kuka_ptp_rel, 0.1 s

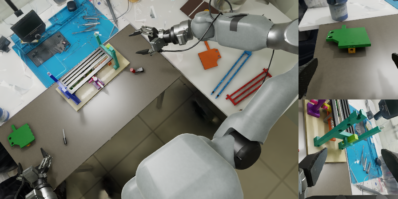R joints -97 -33 39 103 42 32 -8, 538 -175 185, 52 74 -44, 68 -4 74, 79. L joints 122 -44 -63 -127 -56 9 -9, 402 435 52, 91 5 -41, 5 -100 -1, 100. Camera 98 34 1074, 22 -14 -96, -55 -84 0

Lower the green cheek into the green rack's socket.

R: PTP_REL {A1 -0.61, A2 1.00, A3 0.04, A4 -1.57, A5 8.55, A6 1.16, A7 -6.18}
R: GRIP(79.7)
L: GRIP(100.4)
